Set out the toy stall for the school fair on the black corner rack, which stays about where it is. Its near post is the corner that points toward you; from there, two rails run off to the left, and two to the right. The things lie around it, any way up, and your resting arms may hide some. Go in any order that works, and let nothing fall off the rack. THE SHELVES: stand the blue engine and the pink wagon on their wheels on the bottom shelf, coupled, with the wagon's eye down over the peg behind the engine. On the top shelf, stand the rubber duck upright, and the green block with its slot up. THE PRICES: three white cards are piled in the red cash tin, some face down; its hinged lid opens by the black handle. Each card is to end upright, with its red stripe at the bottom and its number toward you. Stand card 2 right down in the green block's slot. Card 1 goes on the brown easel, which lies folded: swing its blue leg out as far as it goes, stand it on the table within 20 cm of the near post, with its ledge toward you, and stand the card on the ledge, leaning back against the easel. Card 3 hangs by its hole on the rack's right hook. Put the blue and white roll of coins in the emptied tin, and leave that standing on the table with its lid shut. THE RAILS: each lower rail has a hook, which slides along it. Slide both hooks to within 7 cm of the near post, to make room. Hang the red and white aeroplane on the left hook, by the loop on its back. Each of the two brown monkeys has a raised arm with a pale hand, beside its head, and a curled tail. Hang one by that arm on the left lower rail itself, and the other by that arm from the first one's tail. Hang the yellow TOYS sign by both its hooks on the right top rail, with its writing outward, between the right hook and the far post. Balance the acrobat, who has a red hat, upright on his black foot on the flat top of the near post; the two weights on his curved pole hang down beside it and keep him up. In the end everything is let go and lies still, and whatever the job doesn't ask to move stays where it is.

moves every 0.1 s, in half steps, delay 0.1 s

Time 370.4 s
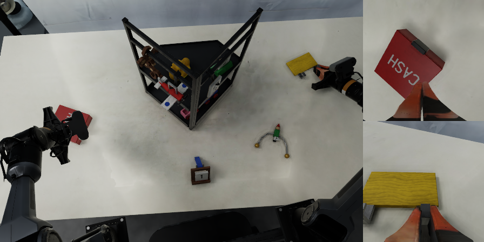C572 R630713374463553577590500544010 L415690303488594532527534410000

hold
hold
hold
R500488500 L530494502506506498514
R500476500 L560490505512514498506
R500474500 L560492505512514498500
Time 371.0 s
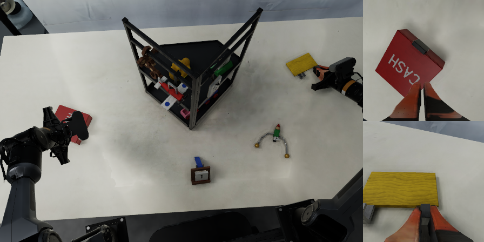C572 R629713373463553576590500544010 L417689303489593534526536410008

R501460504 L573494505514516498500
R501450504 L581492505516518497500
R501442504 L593488505518522497500
R501452504 L573492505515516495500
R485458492 L573492505515516495506
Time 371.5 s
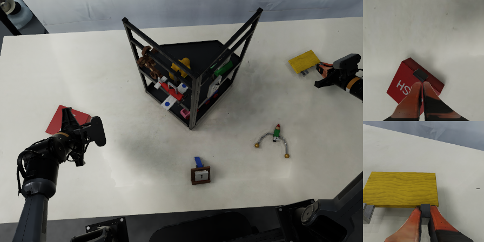C572 R629706373463553576590500544010 L432686304495589545515545412003

R471460479501498502491 L578490504517518495506
R458456471499496504491 L591488504519522494500
R467460481 L570492502515516495500
R460458479 L570490502517518495500
R451458469503496503491 L577488500519520494500
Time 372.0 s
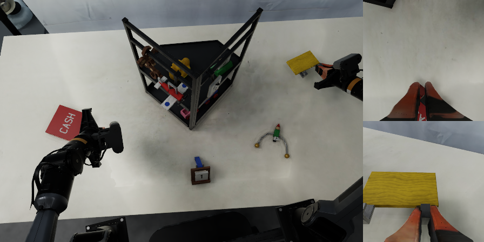C572 R623701367461554574589503545010 L446684304503584554506554416007

R442456461502496506491 L592486500521522494500
R460464477 L566490499515516495500
R457462473504498505491 L564488498515516493506
R450458467504498505491 L572486497519520494506
R442454459504496505491 L584486496521524494500
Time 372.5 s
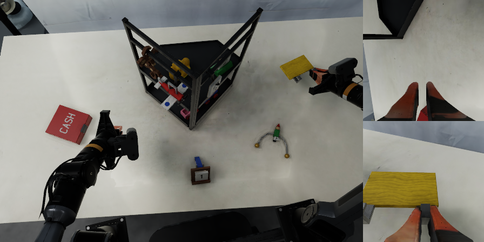C572 R614695359458554573589506546010 L461681304514577562497563423012

R437452458506496505491 L590484494522524491500
R437452456506496505491 L590482494522524491500
R439454458506496505491 L586480493522524491500
R439456456506496507491 L586480493522524491507
R438456454506496507491 L587480491524524491507
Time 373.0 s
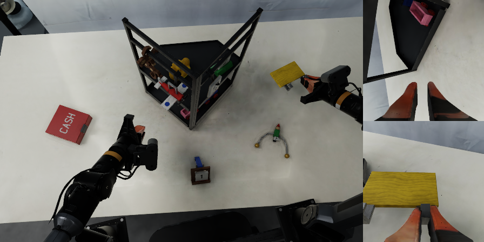C572 R601688348455553572587509548010 L478678303529566569487574434016

R439458456506496507491 L585480491524524491500
R438456454506496507491 L585482491522522491500
R436456452506496507491 L585486491521520492500
R438458454506498507491 L581490490519520494500
R460470472506498507491 L582492494520520496506
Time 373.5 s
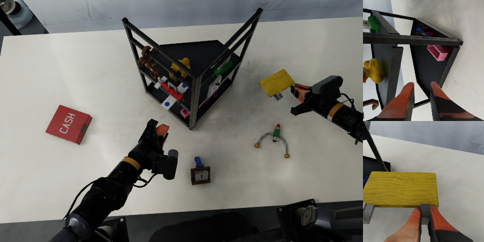C572 R588681337452551572586511550010 L496673301544552573483585450019

R483480491504500505491 L585492498520518496506
R497486503 L566496499516514497500
R498486507 L569492507518512497500
R498486507 L577490514519512494500
R498488507 L569490513515510495500
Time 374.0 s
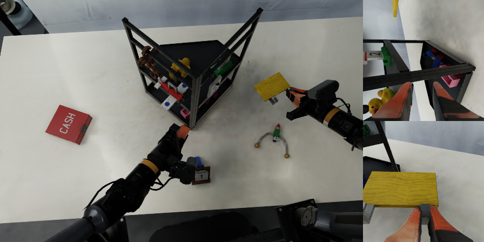C572 R586680335451550572586511550010 L511672301553544573479590461024

R500488506 L570490519517510495505
R500490506 L578494523517510495505
R499490504 L566496520515508495500
R499492502 L570496523515508495500
R499496502 L575498528517508495500
